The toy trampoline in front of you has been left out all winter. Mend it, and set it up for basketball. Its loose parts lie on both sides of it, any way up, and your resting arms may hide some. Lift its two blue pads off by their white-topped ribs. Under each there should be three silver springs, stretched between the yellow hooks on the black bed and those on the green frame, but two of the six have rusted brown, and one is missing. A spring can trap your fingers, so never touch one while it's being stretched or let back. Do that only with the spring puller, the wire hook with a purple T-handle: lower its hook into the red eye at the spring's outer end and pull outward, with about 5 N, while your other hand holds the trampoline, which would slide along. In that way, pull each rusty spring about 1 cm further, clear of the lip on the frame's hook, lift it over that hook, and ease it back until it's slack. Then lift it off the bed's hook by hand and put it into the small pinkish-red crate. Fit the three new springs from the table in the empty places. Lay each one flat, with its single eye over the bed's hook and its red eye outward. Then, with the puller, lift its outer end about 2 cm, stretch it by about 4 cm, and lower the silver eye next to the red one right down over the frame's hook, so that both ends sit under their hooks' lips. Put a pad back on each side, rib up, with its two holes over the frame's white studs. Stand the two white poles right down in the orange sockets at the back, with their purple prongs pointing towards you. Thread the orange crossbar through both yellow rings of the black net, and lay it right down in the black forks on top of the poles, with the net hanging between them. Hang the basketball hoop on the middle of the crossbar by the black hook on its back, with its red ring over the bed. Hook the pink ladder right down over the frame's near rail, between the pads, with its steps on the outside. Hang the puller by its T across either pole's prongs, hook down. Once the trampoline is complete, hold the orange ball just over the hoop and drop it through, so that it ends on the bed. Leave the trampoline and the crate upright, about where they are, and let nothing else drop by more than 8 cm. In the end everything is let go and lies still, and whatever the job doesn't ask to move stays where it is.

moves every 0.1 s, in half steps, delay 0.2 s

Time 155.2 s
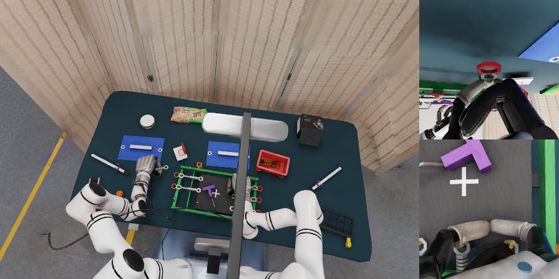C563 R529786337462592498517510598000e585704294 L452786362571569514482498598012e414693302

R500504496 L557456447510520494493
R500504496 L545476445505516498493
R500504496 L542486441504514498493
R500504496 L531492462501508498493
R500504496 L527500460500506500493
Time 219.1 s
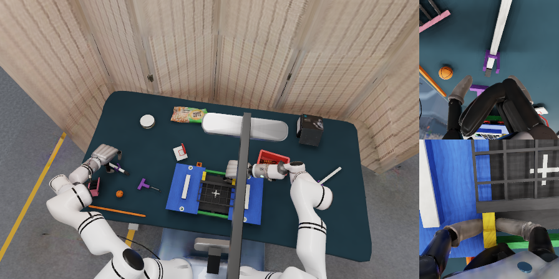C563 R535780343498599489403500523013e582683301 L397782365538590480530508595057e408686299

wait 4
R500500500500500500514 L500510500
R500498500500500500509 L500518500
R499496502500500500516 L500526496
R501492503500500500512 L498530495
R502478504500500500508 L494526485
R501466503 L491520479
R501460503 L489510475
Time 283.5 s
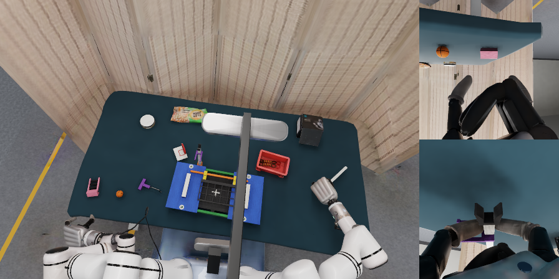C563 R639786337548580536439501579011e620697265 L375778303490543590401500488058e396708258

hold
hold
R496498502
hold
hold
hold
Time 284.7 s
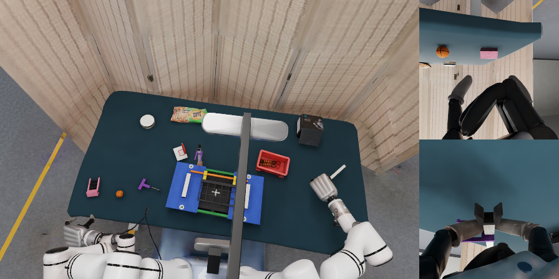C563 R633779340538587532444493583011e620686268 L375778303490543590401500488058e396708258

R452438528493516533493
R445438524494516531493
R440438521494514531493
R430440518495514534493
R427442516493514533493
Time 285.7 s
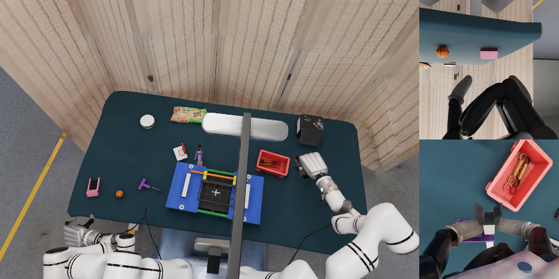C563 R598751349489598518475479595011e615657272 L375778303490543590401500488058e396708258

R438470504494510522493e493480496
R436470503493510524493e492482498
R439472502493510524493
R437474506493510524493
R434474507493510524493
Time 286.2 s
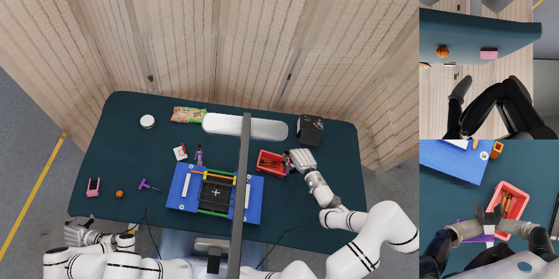C563 R582743351470594515488480597011e612651272 L375778303490543590401500488058e396708258

R442478504493508521493
R443480507493510524493
R438478508491512527493
R446484506493508521493
R447486509492508523493
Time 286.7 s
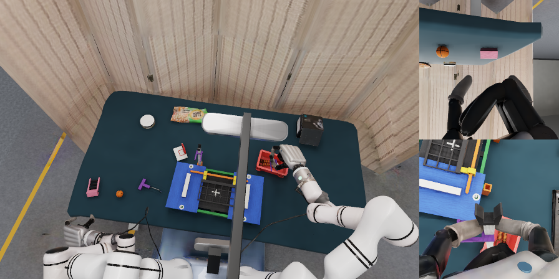C563 R566737353451586514501485599011e609648275 L375778303490543590401500488058e396708258

R439486511489512531493
R450490506494506519493
R460494505495506518493
R460494510492510523493
R459492511493508521493
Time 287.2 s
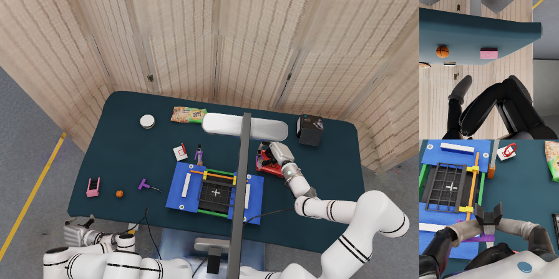C563 R555733355437576514511492599011e605648279 L375778303490543590401500488058e396708258

R467502509496506516493
R474510506495506513493
R479512504496504511493
R485508506498502508493
R494512503
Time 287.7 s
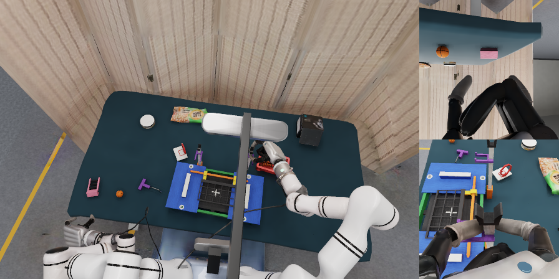C563 R546733358426566514518498598011e603651283 L375778303490543590401500488058e396708258

R496514502498502503493
R497516501
R498516499
R498514499
R500508500
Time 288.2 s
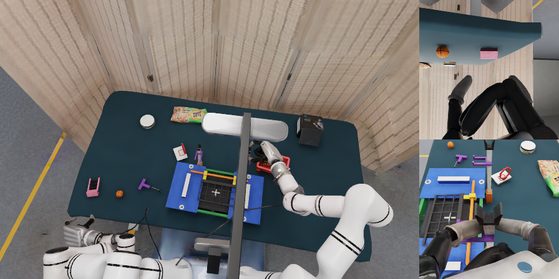C563 R545736358425565515519500598011e603654285 L375778303490543590401500488058e396708258

R501506498
R503504499
R503504499
R501504498
R501504498
R501504498
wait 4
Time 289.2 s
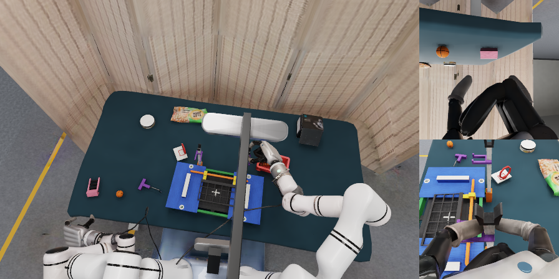C563 R545737358425565514519500598011e603656286 L375778303490543590401500488058e396708258

R500502500
R498506499497500501493
R497510501
R497510501
R498512499
R500512500
R502514501
R501514503
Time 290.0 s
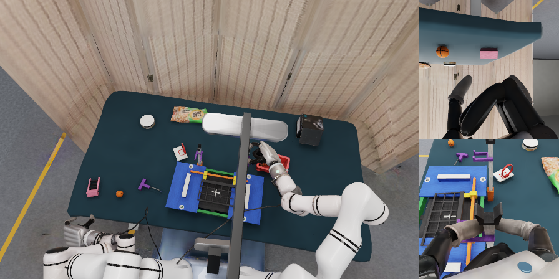C563 R544740358425565513519501598011e603657287 L375778303490543590401500488058e396708258

R502510501
R502508501
R502512501
R502512501
R502512501
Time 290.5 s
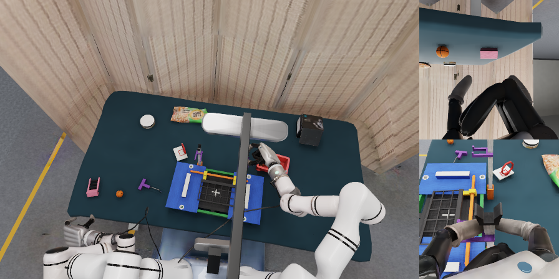C563 R544743358425565513518501598011e603660288 L375778303490543590401500488058e396708258

R502512501
R502512501
R502512501
R502512501
R501510503
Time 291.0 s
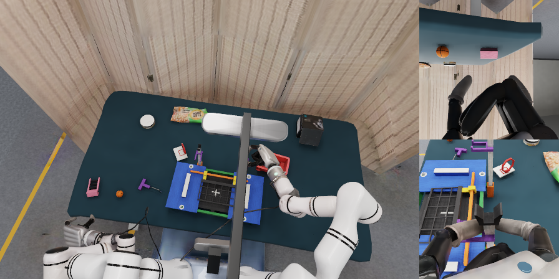C563 R544747358425565513518501598011e603664289 L375778303490543590401500488058e396708258

R501510503
R502510501
R502506501
hold
hold
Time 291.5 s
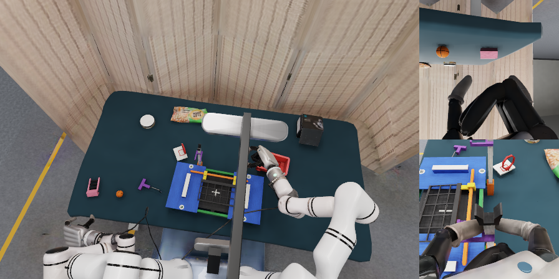C563 R544749358425565513518501598011e603666289 L375778303490543590401500488059e396708258

hold
R502498501500502500514
R502496501500500500509
R504494500500500500517
R507492499500500500514
R514488496500500500508
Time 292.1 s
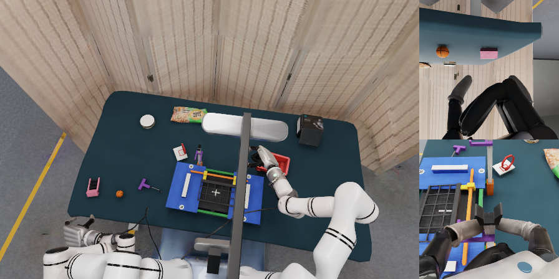C563 R545749358425565514519501598016e603665289 L375778303490543590401500488059e396708258

R517484494
R525478496
R529474493
R526474494
R521478496
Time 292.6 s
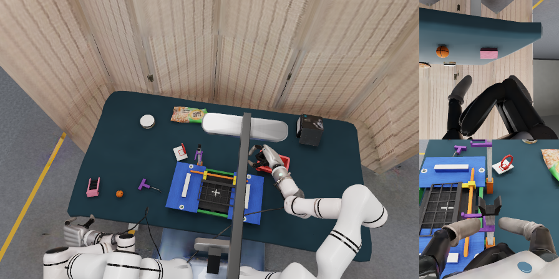C563 R551744357425565514519501598021e606660285 L375778303490543590401500488059e396708258

R508472498500500500496
R501464498
R494450503500496496500
R492442507501494489500
R481442512502492480500
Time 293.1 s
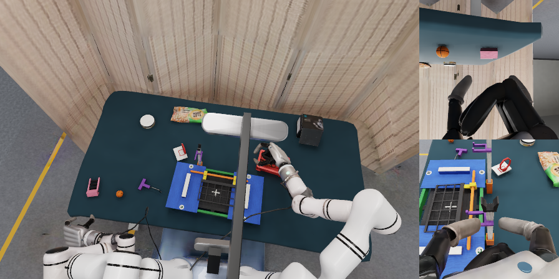C563 R553737357426566513518501598021e605652281 L375778303490543590401500488059e396708258

R474452513501490473500
R461462508502488471500
R452474500503488470500
R437496485500490472500
R432508478499494474500
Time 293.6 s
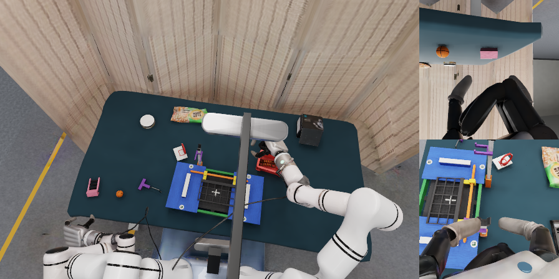C563 R546726359444582509508495600021e593639281 L375778303490543590401500488059e396708258

R447514479498496483500
R455522479498498487500
R455534474497500485500
R441538467494500485500
R446542470493502487500
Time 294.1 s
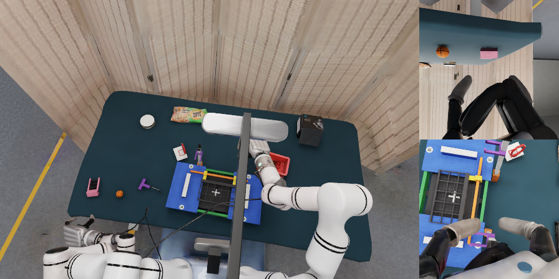C563 R532730354458591506504495600021e575635286 L375778303490543590401500488059e396708258

R451546472492504486500
R451550472491504488500
R455554479487506490500
R462562486483510490500
R469550489485510494500
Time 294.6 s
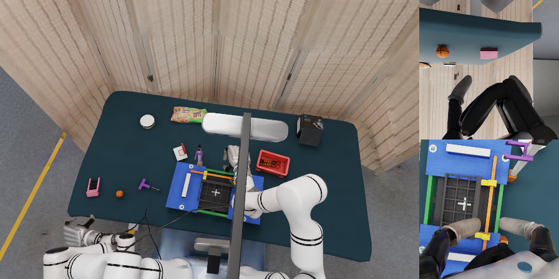C563 R521742349470595501507501600021e556640291 L375778303490543590401500488059e396708258

R481554496482510495500
R492564509478512494500
R497570510482512499500
R501566503490508501500
R504544498494502499500
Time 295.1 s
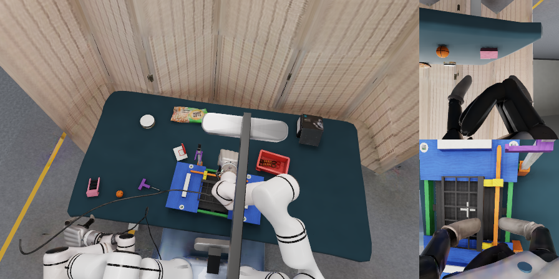C563 R517757350474596490517515597021e545649294 L375778303490543590401500488059e396708258

R499534497
R500532500
R501534494
R501526498
R501518498e505520507
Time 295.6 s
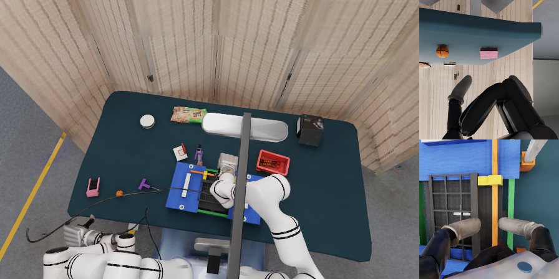C563 R517767350475596488518517597021e544657297 L375778303490543590401500488059e396708258

R501516498
R498514499
R497516498
R497516498
R499516497
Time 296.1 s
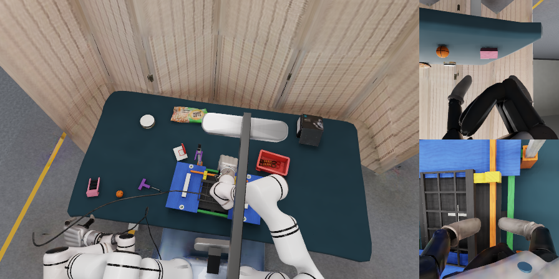C563 R517771351475596488518517597021e544661299 L375778303490543590401500488059e396708258

R501510498
R501506498
hold
hold
hold
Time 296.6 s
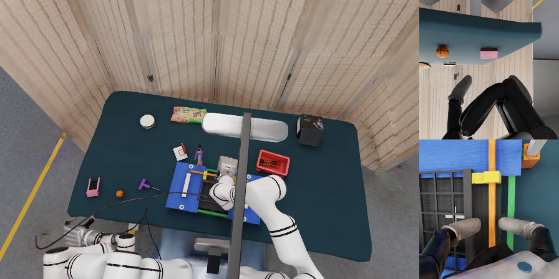C563 R517773350475596488518517597021e543663299 L375778303490543590401500488059e396708258

hold
R499512497
R499522497
R499518497
R501514498
R500514500
R501516498
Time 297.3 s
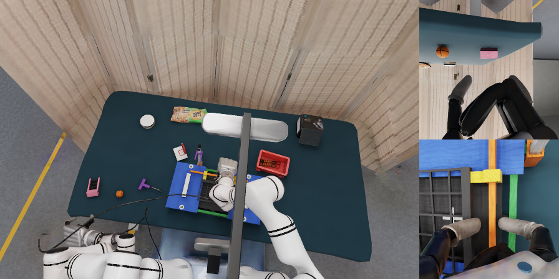C563 R517777350474596487518518597021e542666299 L375778303490543590401500488059e396708258

R498514499
R500512500
R500512500
R500512500
R500508500500500500492
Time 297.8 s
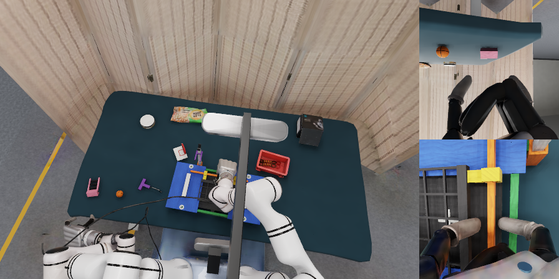C563 R517780350475596488518517597021e542669300 L375778303490543590401500488059e396708258

R500502500500500500492
hold
hold
hold
hold
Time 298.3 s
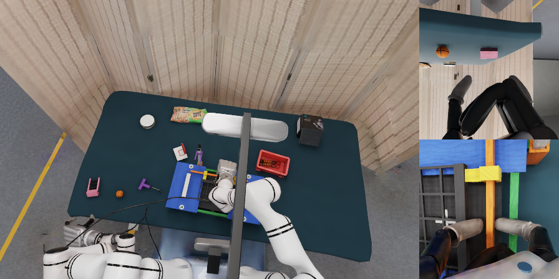C563 R517781350475596487518517597014e542670300 L375778303490543590401500488059e396708258

R500500500500500500488
R500500500500500500488
hold
hold
hold
hold
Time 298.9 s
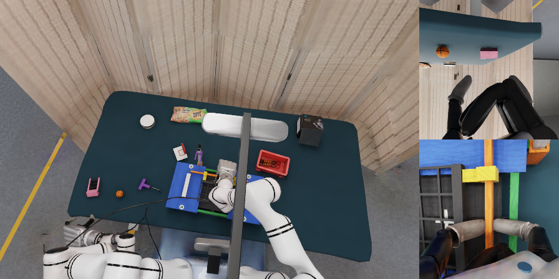C563 R517781350475596487518517597007e541669299 L375778303490543590401500488059e396708258

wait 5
R496486491
R494472483
R488454477
R488444473
R488434477
R490430485
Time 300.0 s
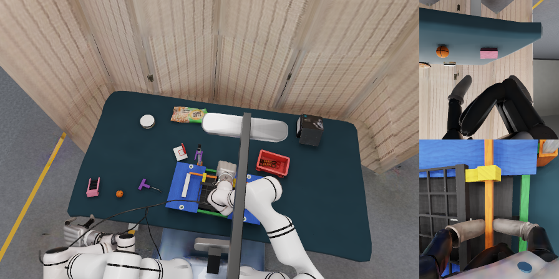C563 R515772344475596487518518597007e542661297 L375778303490543590401500488059e396708258

R496426500
R498426508
R499426518503502502498
R498428520e531460490
R501430526504500500498e533468491
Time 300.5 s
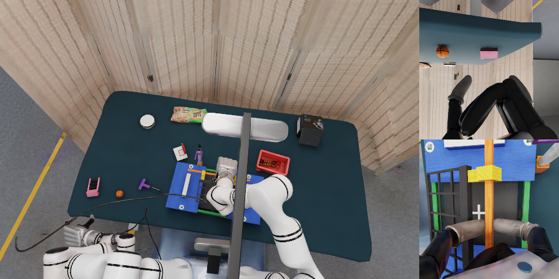C563 R515755344475596488518517597007e545649294 L375778303490543590401500488059e396708258

R505432535509502500498
R508438543512502500498
R506442547513502498498
R509448553515502497498
R512456560517502498498
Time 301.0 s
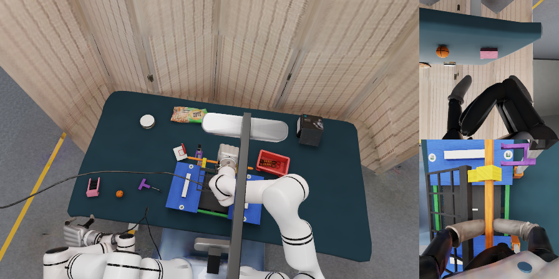C563 R516740353477597495518510598007e550642292 L375778303490543590401500488059e396708258

R515466563517500498498
R514472568516500495498
R514478568516500495498
R513480567518500496498e506526517
R510490540511500497498e508518514
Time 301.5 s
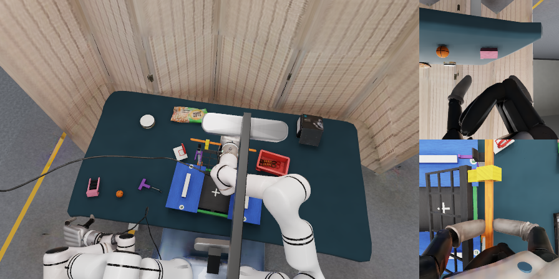C563 R519730371480597512519492598007e550643292 L375778303490543590401500488059e396708258

R508490539513500498498
R508486555520498497498
R513488551529500493498
R511498534530500492498
R501512503531498490498
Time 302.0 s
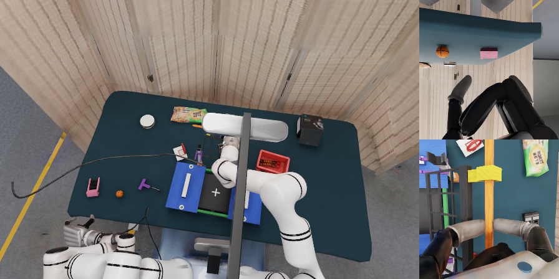C563 R522727382481594527520476595007e548649295 L375778303490543590401500488059e396708258

R499516486535500490498
R494524469535498487498
R493522464536498488498
R493522459536500488498
R493520459534500489498
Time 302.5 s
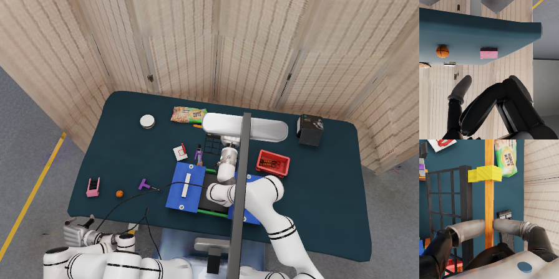C563 R521731379487583555517448583007e539664297 L375778303490543590401500488059e396708258

R495512472522500494498
R497508477518500496498e490554494
R497504477521500496498e491556492
R496512475516500495498
R496508482514500496498
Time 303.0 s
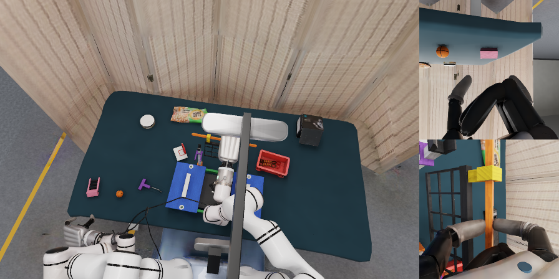C563 R519734371491568572514429569007e530682294 L375778303490543590401500488059e396708258

R499502490510500499498
R500504488508500498498
R498502487510500499498
R497506485510500499498
R498504487511500497498
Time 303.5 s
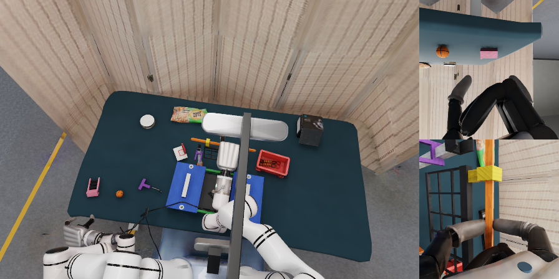C563 R519735368492562578513423563007e529691292 L375778303490543590401500488059e396708258

R499502493506500497498
hold
hold
hold
hold
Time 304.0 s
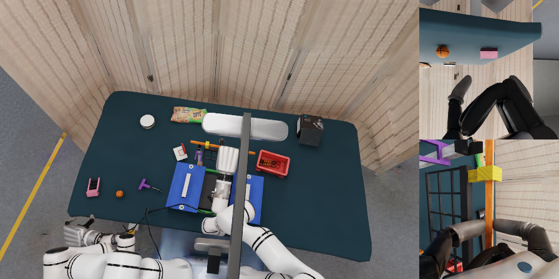C563 R518736366493559581511420559007e528695290 L375778303490543590401500488059e396708258

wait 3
R500502496
R499504493
R499508490499498502498
R497510489
R499512493
R499514497
R498516499
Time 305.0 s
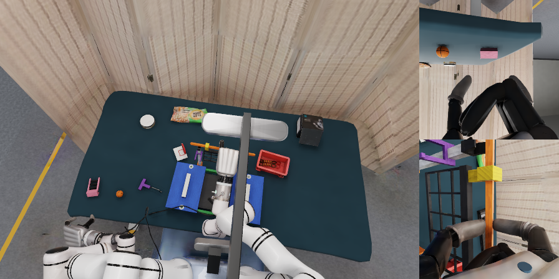C563 R518738364492559581511420559007e528697289 L375778303490543590401500488059e396708258

R498518499
R500518500
R500516500
R500514500
R498512499
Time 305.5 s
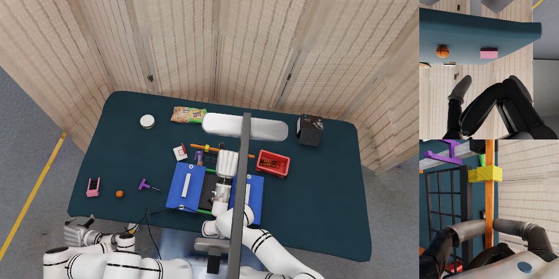C563 R518741364492558581511420559007e528700288 L375778303490543590401500488059e396708258

R498510499
R500508500
R500508500
R500508500
R500508500
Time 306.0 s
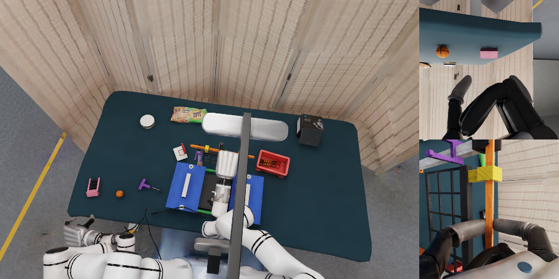C563 R518742364492558581511420559007e528701287 L375778303490543590401500488059e396708258

R500508500
R500506500
R500506500
R500506500
R501504498497500501514
R501504498497500501509 L500498500
R501500494498500499517
R500498491498500499514
R501488489496494495509
R500470491495486493500
R502458492492478491500
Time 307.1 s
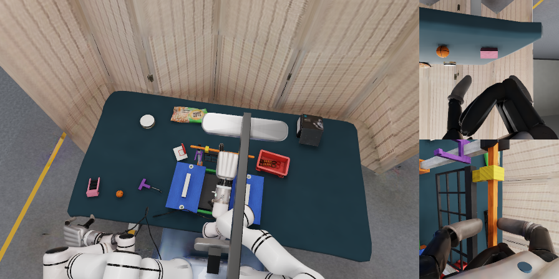C563 R518743362491562578509422562018e528697289 L375778303490543590401500488059e396708258

R500450491491472488500
R501452494493474489500
R500460496494478490500
R518460505496486491540e503442506
R536454513495492493540e508440507 Le503506490
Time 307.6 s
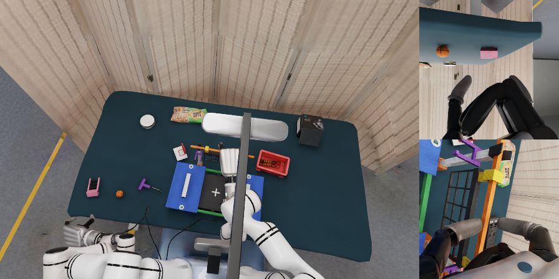C563 R519735359481571568489430570018e532682295 L375778303490543590401500488060e395708257

R549448519496494491539 Le504508489
R551446520496492491525
R549448519495492493513
R553450516493492492500
R556450515492492491500
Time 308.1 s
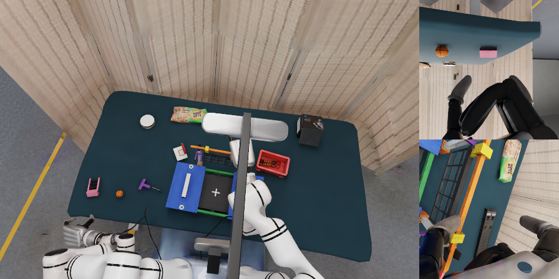C563 R530725363481577561479436574073e537666296 L375778303489543590401500488060e396708256

R556448515492492491500
R558452507492494491500
R564458501489494491500
R557462500488494493500
R560476488485496494500
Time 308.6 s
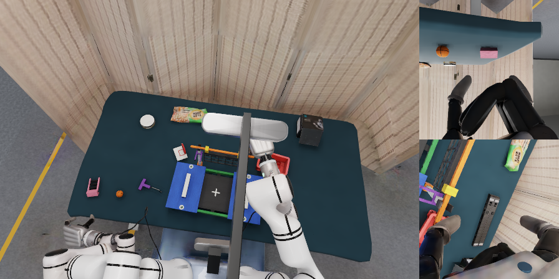C563 R546715365484584551471446579073e546649295 L375778303489543590401500488060e396708256

R560494474481496496500e553450479
R554500478483498497500e548462484 Le503508490
R545514473487502502500 Le504508489
R539528464486502504500
R538536462485504506500
